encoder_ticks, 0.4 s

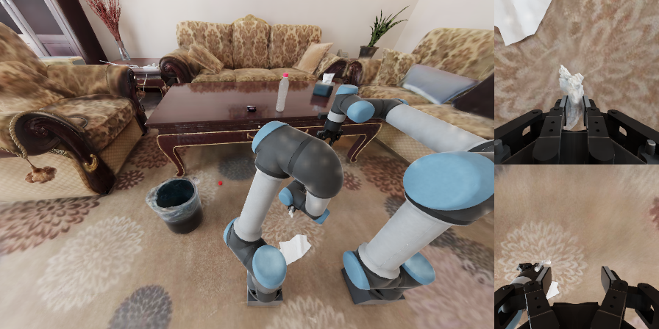R joints -178 -83 85 -92 -90 -8, 540 -104 475, 0 0 -100, 17 -99 0, 60. L joints -228 -70 135 -156 -90 -203, 373 38 107, 0 0 -100, 42 91 0, 17. Camera -164 341 970, 74 -2 -67, -1 -100 2
19,1106,3012,1005,1023,1955,60,-545,1255,3589,278,1024,-261,17

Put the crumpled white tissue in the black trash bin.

19,1106,3012,1005,1023,1955,60,-542,1247,3589,285,1023,-258,0
